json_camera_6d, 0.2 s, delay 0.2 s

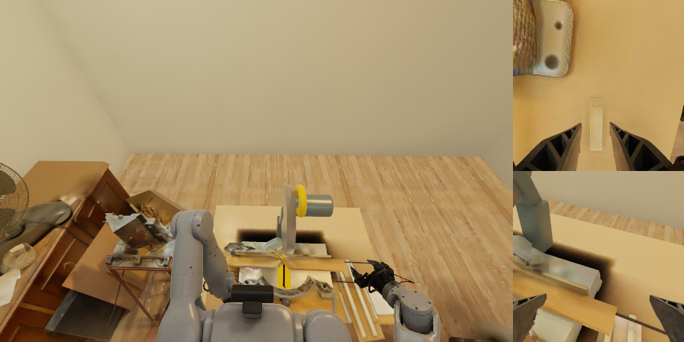R 421 379 908, -22 -18 96, 95 -25 17, 78. L -133 611 1072, 2 66 75, 10 75 -66, 21. Camera 1239, -2 -66 -75
{"right": {"position": [0.421, 0.379, 0.908], "rotation": [-0.208, -0.952, -0.226, 0.953, -0.249, 0.171], "gripper": 0.078}, "left": {"position": [-0.133, 0.611, 1.072], "rotation": [0.995, -0.087, 0.049, 0.098, 0.749, -0.655], "gripper": 0.021}}

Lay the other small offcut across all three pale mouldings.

{"right": {"position": [0.421, 0.379, 0.908], "rotation": [-0.208, -0.952, -0.226, 0.953, -0.249, 0.171], "gripper": 0.078}, "left": {"position": [-0.134, 0.616, 1.077], "rotation": [0.995, -0.088, 0.049, 0.099, 0.749, -0.655], "gripper": 0.021}}
